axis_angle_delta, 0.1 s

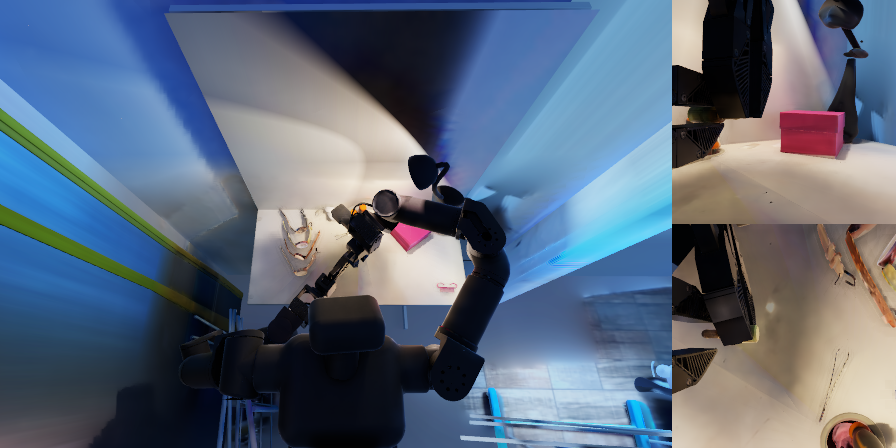R 342 -59 91, -7 3 -100, 64 -77 -6, 23. L 364 -32 79, 79 -61 -6, -6 2 -100, 15. Camera -9 1 1198, 40 1 -92, 1 -100 -1

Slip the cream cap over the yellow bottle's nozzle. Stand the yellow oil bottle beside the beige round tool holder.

right position: -0.1 -0.1 0.0; rotation: 0.09 1.00 0.01 0.4; gripper: 2.4
left position: 0.0 0.0 0.0; rotation: -0.85 0.43 0.30 0.1; gripper: 0.0
